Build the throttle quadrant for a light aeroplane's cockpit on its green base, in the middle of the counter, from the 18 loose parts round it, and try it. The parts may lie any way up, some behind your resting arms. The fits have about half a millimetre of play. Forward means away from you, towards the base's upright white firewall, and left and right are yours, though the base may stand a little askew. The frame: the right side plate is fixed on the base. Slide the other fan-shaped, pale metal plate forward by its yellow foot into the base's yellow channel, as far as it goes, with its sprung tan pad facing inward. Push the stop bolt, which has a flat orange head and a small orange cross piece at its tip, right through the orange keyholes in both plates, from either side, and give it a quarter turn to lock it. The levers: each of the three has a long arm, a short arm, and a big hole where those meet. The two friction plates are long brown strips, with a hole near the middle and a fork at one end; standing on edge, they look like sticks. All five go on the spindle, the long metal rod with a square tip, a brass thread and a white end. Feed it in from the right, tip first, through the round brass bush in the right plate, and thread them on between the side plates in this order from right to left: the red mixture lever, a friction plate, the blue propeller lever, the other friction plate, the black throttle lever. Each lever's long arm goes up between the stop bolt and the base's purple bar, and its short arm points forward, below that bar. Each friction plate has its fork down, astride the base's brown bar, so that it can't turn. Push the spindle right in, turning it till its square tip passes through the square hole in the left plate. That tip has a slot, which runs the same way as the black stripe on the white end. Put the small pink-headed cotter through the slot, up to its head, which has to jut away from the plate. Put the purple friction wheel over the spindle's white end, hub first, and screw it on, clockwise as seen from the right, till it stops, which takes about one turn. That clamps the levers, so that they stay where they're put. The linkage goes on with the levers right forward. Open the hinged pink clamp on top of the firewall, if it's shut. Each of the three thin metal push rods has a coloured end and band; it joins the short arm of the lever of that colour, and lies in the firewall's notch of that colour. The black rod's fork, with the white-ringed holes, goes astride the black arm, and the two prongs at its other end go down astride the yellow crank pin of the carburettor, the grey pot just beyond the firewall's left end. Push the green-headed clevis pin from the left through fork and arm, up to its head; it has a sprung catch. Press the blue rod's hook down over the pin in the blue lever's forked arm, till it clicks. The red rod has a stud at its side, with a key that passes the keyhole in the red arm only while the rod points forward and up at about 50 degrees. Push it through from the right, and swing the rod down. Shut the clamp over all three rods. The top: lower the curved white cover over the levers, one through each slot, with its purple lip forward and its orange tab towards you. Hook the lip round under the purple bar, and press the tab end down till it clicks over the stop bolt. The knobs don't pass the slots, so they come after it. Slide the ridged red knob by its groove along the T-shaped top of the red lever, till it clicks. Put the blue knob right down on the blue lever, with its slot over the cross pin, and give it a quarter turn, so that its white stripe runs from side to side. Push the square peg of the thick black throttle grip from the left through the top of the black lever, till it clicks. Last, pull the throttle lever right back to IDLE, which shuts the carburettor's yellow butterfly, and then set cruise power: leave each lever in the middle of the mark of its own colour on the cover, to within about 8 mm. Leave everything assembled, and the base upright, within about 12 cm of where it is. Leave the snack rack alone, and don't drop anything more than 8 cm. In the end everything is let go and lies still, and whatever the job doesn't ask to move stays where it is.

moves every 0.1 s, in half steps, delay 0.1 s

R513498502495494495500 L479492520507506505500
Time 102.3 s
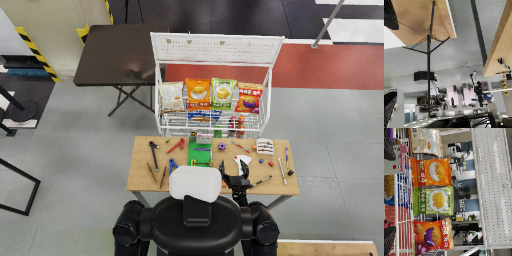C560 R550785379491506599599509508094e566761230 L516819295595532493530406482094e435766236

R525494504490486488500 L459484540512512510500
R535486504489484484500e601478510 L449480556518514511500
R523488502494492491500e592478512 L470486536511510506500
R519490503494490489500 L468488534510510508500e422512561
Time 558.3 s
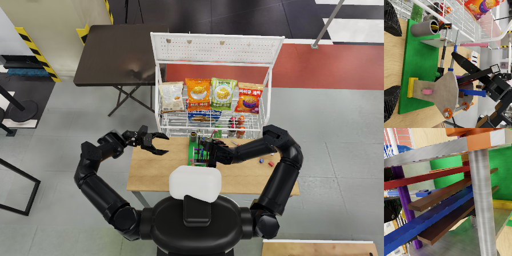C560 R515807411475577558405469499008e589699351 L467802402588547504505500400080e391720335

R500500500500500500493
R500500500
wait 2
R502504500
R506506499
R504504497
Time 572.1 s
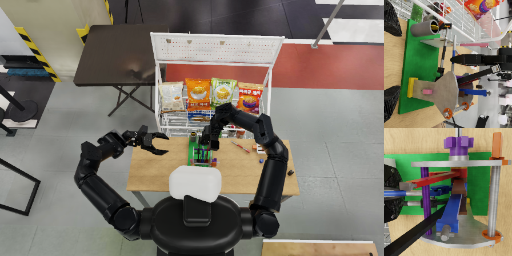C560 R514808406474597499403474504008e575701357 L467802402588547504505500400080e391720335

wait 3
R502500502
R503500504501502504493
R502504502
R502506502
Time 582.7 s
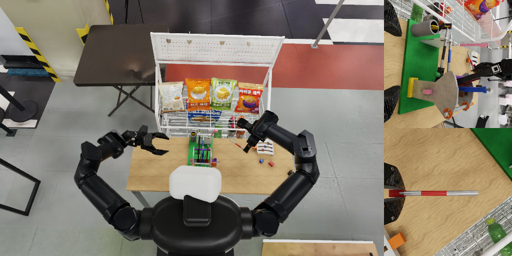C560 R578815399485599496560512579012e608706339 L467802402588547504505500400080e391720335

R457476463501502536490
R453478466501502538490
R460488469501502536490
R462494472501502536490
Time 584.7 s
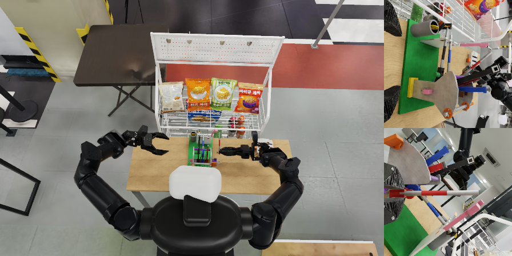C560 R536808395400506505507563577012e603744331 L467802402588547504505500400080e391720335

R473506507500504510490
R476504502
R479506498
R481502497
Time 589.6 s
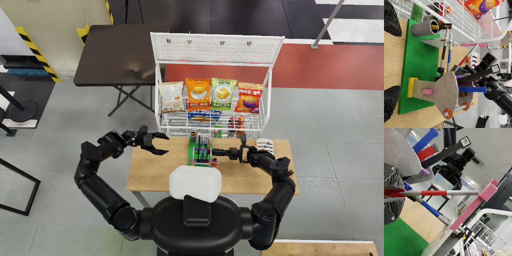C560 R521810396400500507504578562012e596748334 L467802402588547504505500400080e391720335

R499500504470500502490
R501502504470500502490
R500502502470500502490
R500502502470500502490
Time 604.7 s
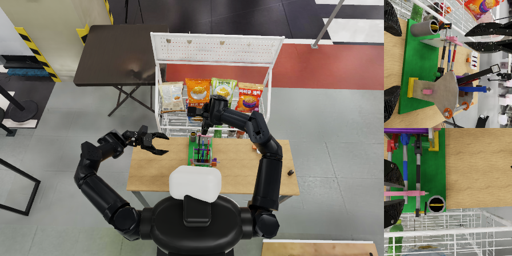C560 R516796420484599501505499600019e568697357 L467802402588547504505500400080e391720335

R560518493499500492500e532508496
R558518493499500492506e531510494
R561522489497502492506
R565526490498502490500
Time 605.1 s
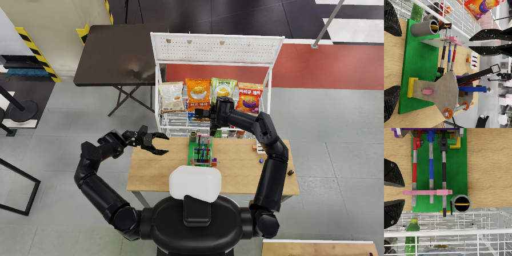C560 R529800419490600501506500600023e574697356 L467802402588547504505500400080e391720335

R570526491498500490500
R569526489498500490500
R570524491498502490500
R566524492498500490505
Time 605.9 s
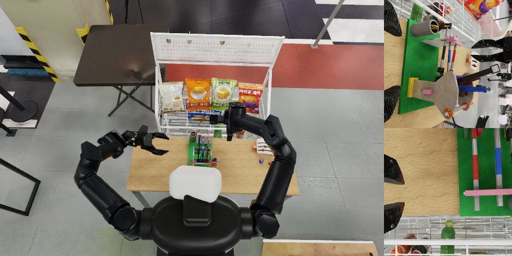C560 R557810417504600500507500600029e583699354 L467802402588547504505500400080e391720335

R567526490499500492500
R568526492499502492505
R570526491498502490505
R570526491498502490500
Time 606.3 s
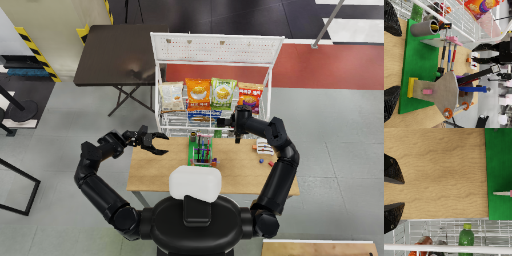C560 R569814416510600499508500600031e586701353 L467802402588547504505500400080e391720335

R570526491498502490500
R570524493500502490500
R564522494501500492500
R542514494
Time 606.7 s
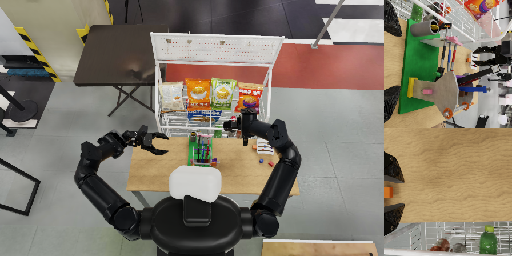C560 R582819415517599499509499600033e589703352 L467802402588547504505500400080e391720335

R536512495499502494505
R534512498499502494505
R533514494
R528510495499500496500
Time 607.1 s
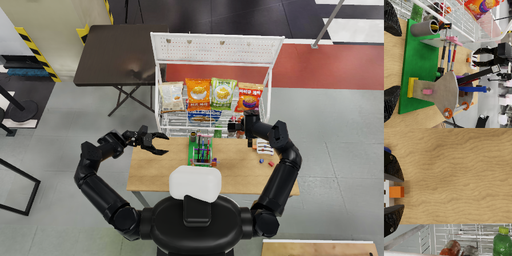C560 R590821414520598499509500600037e591705351 L467802402588547504505500400080e391720335

R526508495
R520506496
R518506497500500498500
R518506499
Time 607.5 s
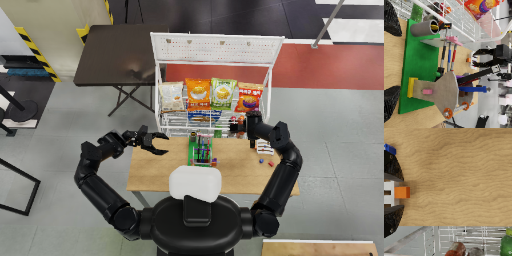C560 R593822414521598499509499600038e591706351 L467802402588547504505500400080e391720335

R518508497499500496500
R518506497
R510504498
R504502499
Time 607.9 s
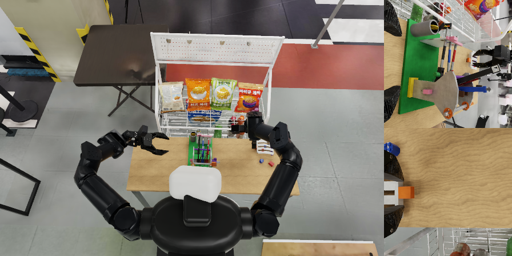C560 R596823414523597498510499600038e592706351 L467802402588547504505500400080e391720335

hold
hold
R506516497
R509528496
R508528497
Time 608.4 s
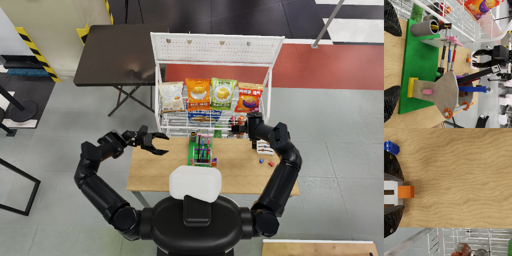C560 R597825413523597498510499600038e591708351 L467802402588547504505500400080e391720335

R506520499
R504516499
R504514499
R502514500
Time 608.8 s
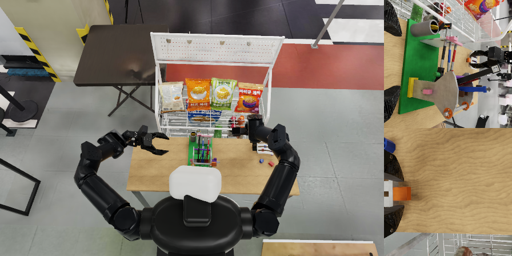C560 R598830413523597498510499600038e591711351 L467802402588547504505500400080e391720335

R500510502
R500510502
R502512502
R502510500
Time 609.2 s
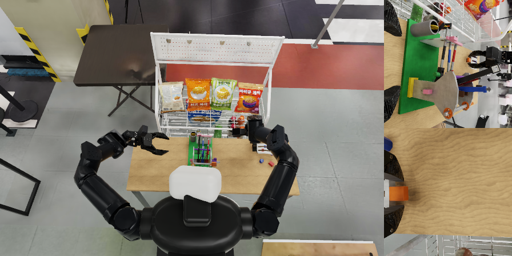C560 R599832413523597498510499600038e590713351 L467802402588547504505500400080e391720335

hold
hold
R498500502498498502462
R498500500498498502462
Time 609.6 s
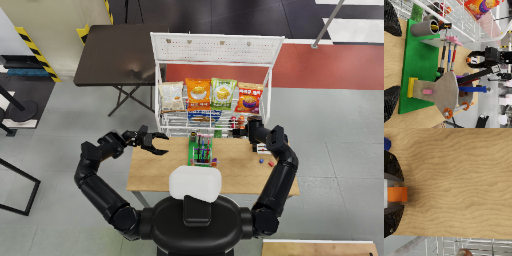C560 R599833413523597498509500600034e590713351 L467802402588547504505500400080e391720335

R500498500500500500471
R500500498500500500479
R500500500500500500479
R500500500500502500479
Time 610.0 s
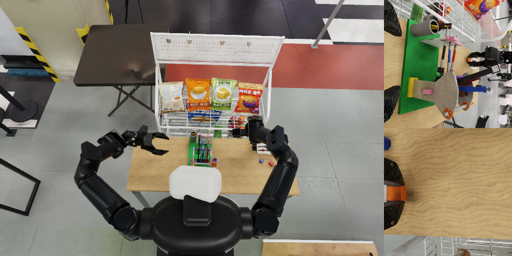C560 R599833413523597498509500600022e590713351 L467802402588547504505500400080e391720335

hold
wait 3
R500468498
R498436498500498500490
R483424497500488502490
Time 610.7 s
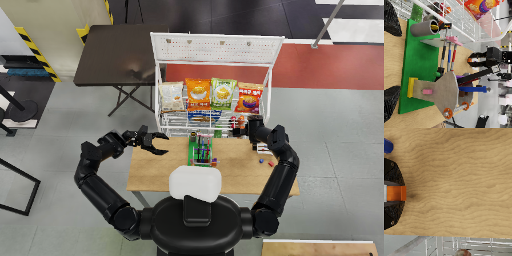C560 R598829412523597498509500600022e591711350 L467802402588547504505500400080e391720335

R466432490498480502490
R445442478496472503490
R432446474495464505490
R427448471495460505490
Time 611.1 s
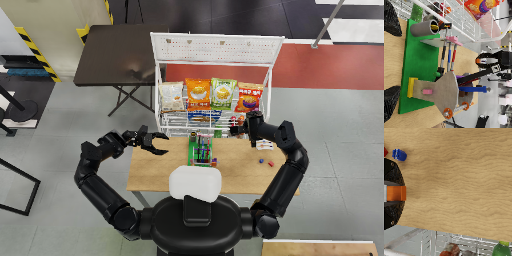C560 R590816410521598500493501600022e595698348 L467802402588547504505500400080e391720335

R430448472495462505490
R427448471495462505490
R430448472497462505490
R429448470495462505490
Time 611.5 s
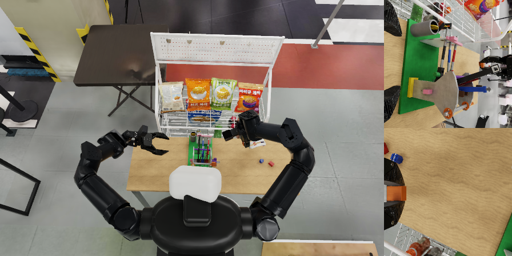C560 R575805405517598503465504594022e596688345 L467802402588547504505500400080e391720335

R430448472495462505490
R428446475497460505490
R426444475497460507490
R426446475495462505490
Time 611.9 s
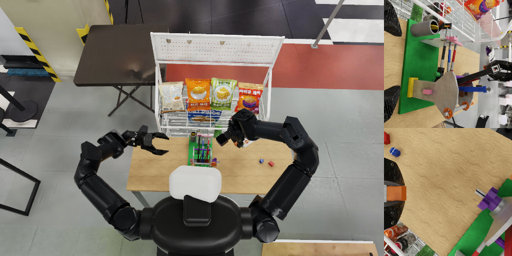C560 R560794399513599503440505580022e595680343 L467802402588547504505500400080e391720335

R428446475497462505490
R426446475497460505490
R428446475497460505490
R427446477497462507490
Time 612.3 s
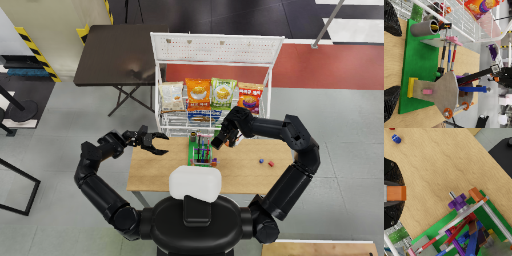C560 R545784394508600503420505560022e593674341 L467802402588547504505500400080e391720335

R427446477497462505490
R427446479497462505490
R429444479497462505490
R429444479497462505490
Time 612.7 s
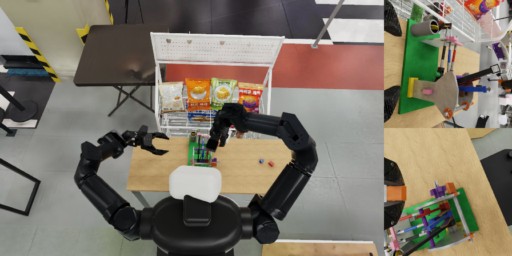C560 R529772388503600501405503532022e587670342 L467802402588547504505500400080e391720335

R427444479497462507490
R442460482499470506490
R459478485499478504490
R471490485498484500490
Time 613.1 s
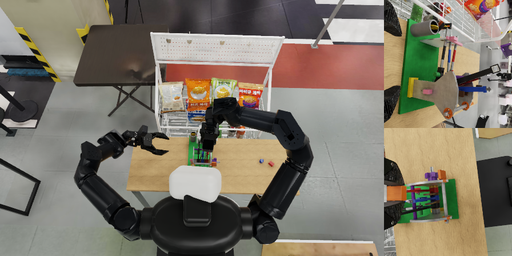C560 R517764384500600500401500512022e583669343 L467802402588547504505500400080e391720335

R482494493500490500490
R493506493
R499514494
R500516490
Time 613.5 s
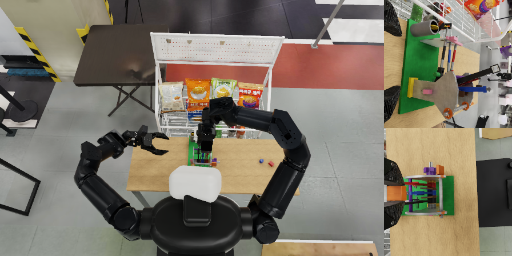C560 R514764383499600499400499506022e581669344 L467802402588547504505500400080e391720335

R501516492
R501516492
R501516492
R501514492
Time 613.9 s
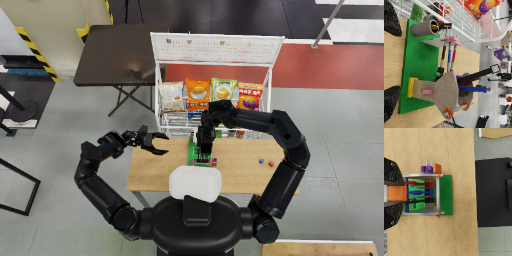C560 R513767381499600499400499506022e581669344 L467802402588547504505500400080e391720335

R501510496
R502504498
hold
hold
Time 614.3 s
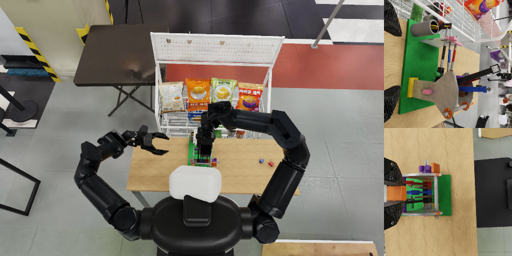C560 R513768380499600499400499505022e581670345 L467802402588547504505500400080e391720335

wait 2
R502508498
R501512496498498498490
R501510496
R502504500
hold
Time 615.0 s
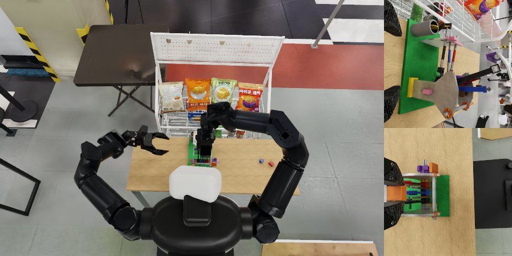C560 R513769380500600498400500505022e580670345 L467802402588547504505500400080e391720335

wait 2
R502506498
R501510496
R499514494
R499512494
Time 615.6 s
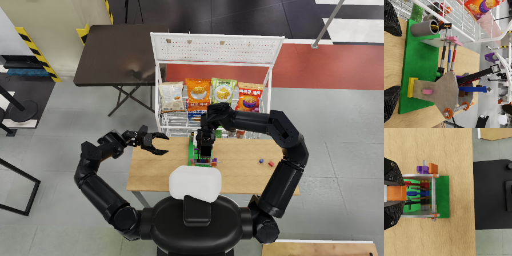C560 R514771380500600498400500505022e580671345 L467802402588547504505500400080e391720335

R499512492
R499512492
R499508496
R500504498
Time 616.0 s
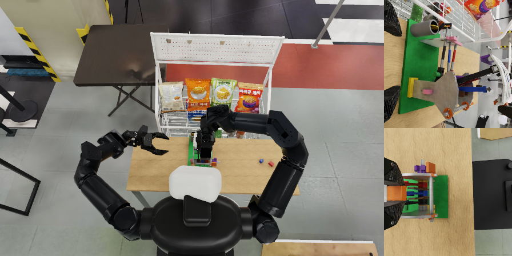C560 R514773379500600498400500505022e580671346 L467802402588547504505500400080e391720335

hold
hold
R499506496
R499512494
R499512494
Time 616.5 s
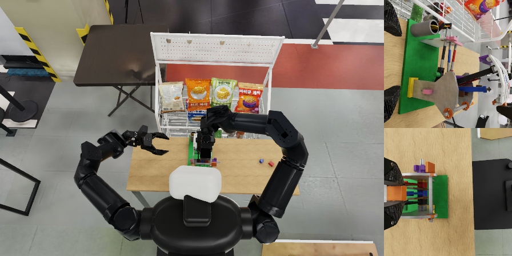C560 R514774378500600498400500505022e580671346 L467802402588547504505500400080e391720335

R499512494
R499514494
R499512492
R499512494
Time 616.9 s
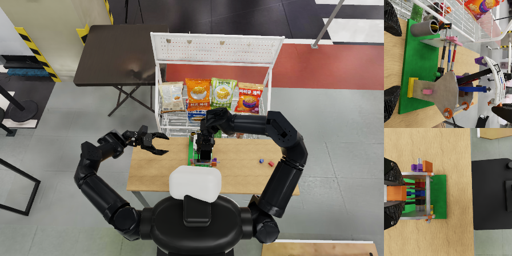C560 R514776377500600498400500505022e580672346 L467802402588547504505500400080e391720335

R499514494
R499512492
R499512492
R499514494
